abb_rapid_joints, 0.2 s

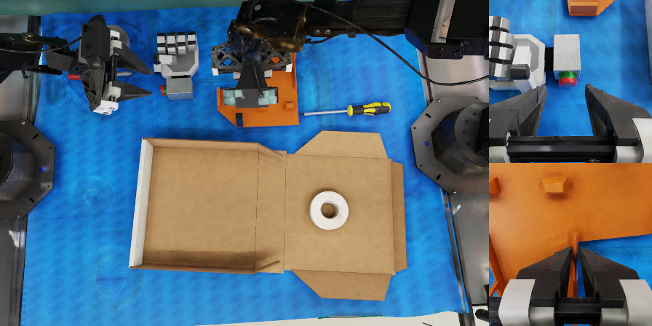R joints -21 30 -1 0 64 -110, 170 -46 26, -1 -5 -100, 3 100 -5, 5. L joints 50 -4 60 -94 37 133, 156 174 60, -1 -77 -64, -100 2 0, 36. Camera -170 -7 771, 20 -1 -98, -6 -100 0
T_ROB_R: MoveAbsJ [-21.4,29.5,-1.2,-0.2,64.4,-110.2], vmax, fine, tool0;
T_ROB_R: g_MoveTo 4.9;
T_ROB_L: MoveAbsJ [49.8,-4.1,60.0,-94.2,36.8,133.0], vmax, fine, tool0;
T_ROB_L: g_MoveTo 35.8;

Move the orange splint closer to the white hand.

T_ROB_R: MoveAbsJ [-20.6,29.7,-1.9,-0.3,63.6,-110.6], vmax, fine, tool0;
T_ROB_R: g_MoveTo 0.0;
T_ROB_L: g_MoveTo 35.7;
